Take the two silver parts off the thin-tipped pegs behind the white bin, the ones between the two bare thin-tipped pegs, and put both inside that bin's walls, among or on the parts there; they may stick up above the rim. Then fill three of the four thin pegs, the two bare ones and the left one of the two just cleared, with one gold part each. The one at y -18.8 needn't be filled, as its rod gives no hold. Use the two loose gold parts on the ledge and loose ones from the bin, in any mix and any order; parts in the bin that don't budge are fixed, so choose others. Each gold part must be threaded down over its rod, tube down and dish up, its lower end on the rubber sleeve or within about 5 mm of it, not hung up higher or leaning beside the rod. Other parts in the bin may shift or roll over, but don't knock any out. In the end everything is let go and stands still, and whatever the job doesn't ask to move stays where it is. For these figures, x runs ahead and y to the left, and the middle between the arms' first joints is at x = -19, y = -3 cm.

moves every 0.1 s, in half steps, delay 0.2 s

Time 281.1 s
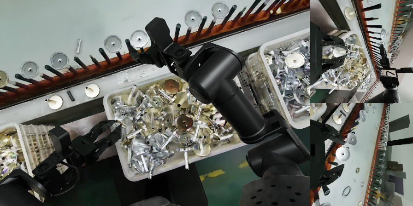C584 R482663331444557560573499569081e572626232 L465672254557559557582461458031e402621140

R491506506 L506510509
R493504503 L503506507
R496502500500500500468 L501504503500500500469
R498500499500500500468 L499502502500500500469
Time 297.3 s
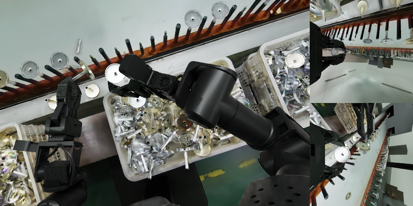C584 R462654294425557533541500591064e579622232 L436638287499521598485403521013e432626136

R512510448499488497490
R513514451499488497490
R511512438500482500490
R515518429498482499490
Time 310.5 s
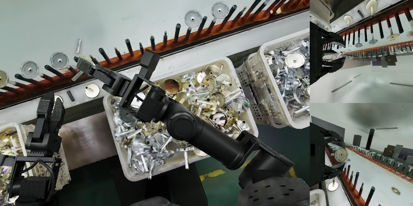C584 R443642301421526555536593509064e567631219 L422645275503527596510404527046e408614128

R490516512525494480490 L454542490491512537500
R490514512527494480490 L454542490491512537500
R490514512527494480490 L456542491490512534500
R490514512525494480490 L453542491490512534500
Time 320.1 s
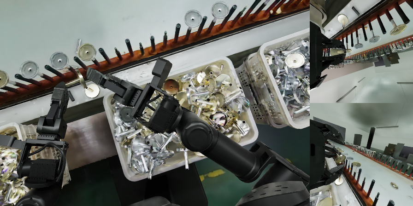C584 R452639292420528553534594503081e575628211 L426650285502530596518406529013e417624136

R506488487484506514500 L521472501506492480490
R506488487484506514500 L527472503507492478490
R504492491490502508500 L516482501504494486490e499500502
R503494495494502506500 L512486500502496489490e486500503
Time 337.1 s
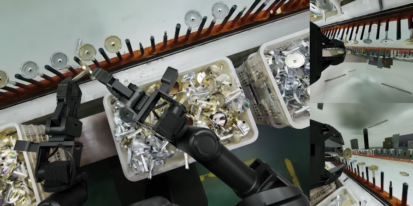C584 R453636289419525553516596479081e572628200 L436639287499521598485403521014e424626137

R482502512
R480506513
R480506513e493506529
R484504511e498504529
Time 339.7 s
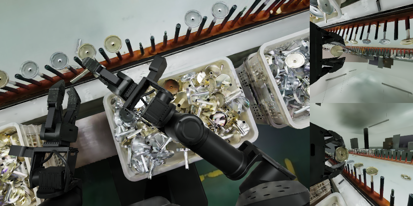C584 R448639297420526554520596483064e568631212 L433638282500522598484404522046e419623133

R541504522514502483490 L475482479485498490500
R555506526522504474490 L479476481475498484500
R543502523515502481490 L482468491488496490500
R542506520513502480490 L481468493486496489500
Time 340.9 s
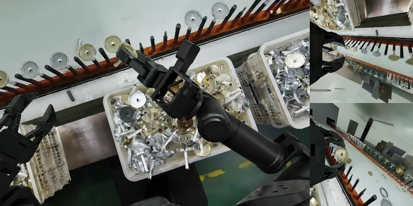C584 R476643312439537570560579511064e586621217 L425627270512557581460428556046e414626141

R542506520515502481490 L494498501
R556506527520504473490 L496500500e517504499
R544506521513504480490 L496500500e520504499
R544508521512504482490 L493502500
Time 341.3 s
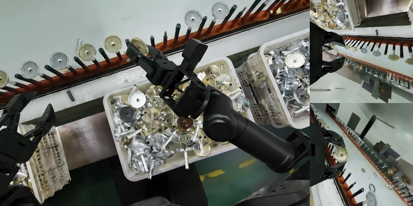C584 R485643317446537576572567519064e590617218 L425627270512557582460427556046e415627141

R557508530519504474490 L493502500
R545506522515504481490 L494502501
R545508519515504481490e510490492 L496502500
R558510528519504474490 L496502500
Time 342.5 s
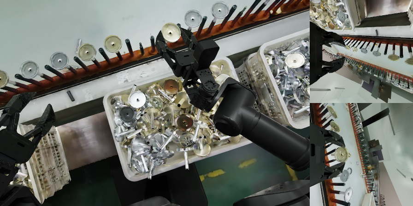C584 R509648332468528591594517528064e596611221 L424627270511557582460428556046e417627141

R493506526508502491490
R492504523508502491490
R493504519507502493490
R494502517505502496490
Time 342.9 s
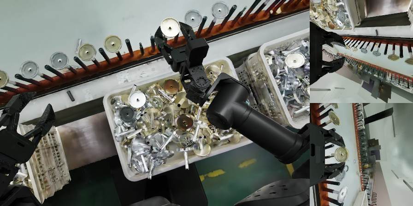C584 R509650337471525592596508528064e592614223 L424627270511557582460428556046e417627141

R496502514503502495490
R497500512503502495490
R497500512505502496490
R497502512505502496490
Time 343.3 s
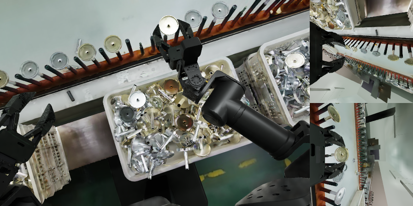C584 R508651339473523593596503527064e590616225 L424627270511557582459428556046e417627141

R496500509
R498496506
R500496504
hold
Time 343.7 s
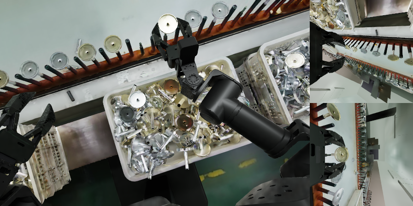C584 R507651341474522594596500527064e588618226 L424627270511557582459428556046e417627141

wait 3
R499504502
R501508503
R501510503
R499506502
R497508501
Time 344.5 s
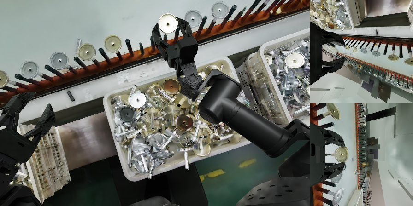C584 R507652342474522594596500526064e587618226 L424627270511557582459428556046e417627141

R497510501
R498510499
R498508503496500500490
R498510506491500499490
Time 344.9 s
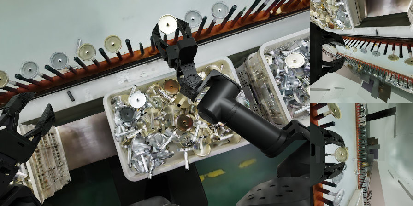C584 R507654342474521594596500526064e586619226 L424627270511557582459428556046e417627141

R497508508489500498490
R498502506492498497490
R498502506494498498490
R498504506492500497490
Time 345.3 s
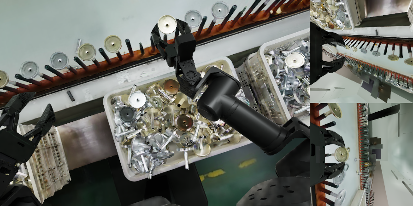C584 R507656343474528593596501526064e586619228 L424627270511557582459428556046e417627141

R498506506492500497490
R500502504
R501502503
R499506502
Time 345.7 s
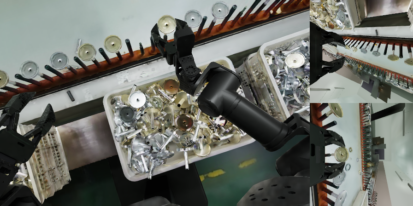C584 R507658344475533591596500527064e586618229 L424627270511557582459428556046e417627141

R499510502
R499512502
R500510500
R500510500
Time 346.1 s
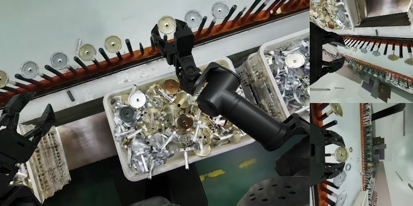C584 R507660344475533591596500527064e586619229 L424627270511557582459428556046e417627141

R500510500
R500512500
R500512500
R500512500
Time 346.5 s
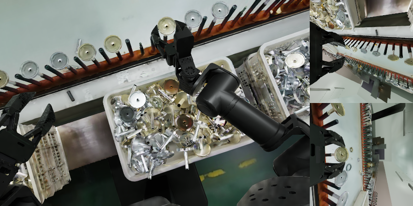C584 R507661344475533591596500527064e585619229 L424627270511557582459428556046e417627141

R500512500
R500514500
R500510500
R499506497
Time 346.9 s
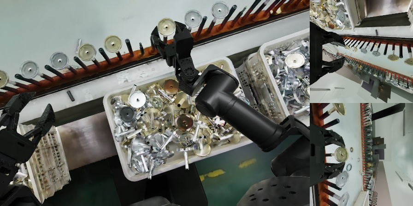C584 R507663344475532591596500527064e584620229 L424627270511557582459428556046e417627141

hold
hold
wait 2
R498502499498500499518
R500502500498500499518
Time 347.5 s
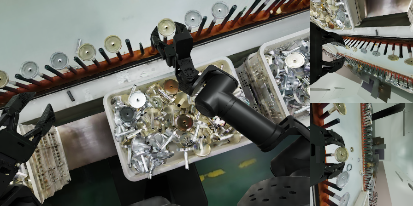C584 R507664344475532591596500527064e584620229 L424627270511557582459428556046e417627141

R500498500500500500515
R499492502502500501507
R504476486
R510458470
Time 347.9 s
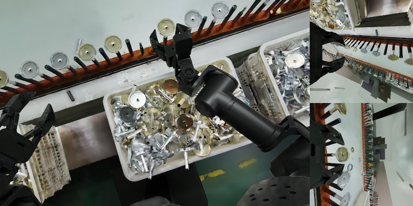C584 R507665344475533591596500527080e584620228 L424627270511557582459428556046e417627141

R515444455
R518436447
R517438444
R515442448
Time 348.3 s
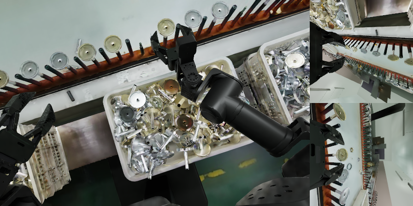C584 R509655336475533591597501526081e591615226 L424627270511557582459428556046e417627141

R509468468
R505488489
R503498499
R501496503
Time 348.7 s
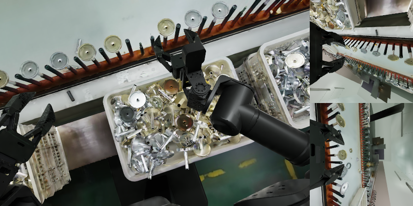C584 R511648329475533591596500527081e597609224 L424627270511557582459428556046e417627141

R499496502
R499496502
R501496503
R501496503
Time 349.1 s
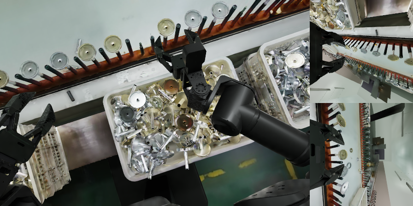C584 R511648329475533591596500527081e597609224 L424627270511557582459428556046e417627141

R499496502
R500496500
R501496503
R501496503
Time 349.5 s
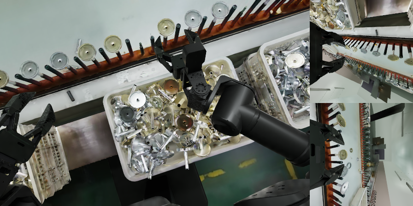C584 R511648329475533591596500527081e597609224 L424627270511557582459428556046e417627141

R499496502
R499496502
R501496503
R501494503
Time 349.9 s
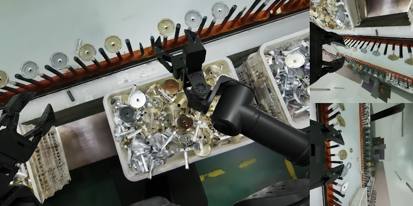C584 R511648329475533591596500527081e597609224 L424627270511557582459428556046e417627141

R501496503
R501496503
R499496502
R501496503
R501494503
R501494503
R501496503
R501496503
R499496502
R501496503
R501494503
R501494503
R501496503
R501496503
R499496502
R501496503
R501494503
R501494503
R501496503
done
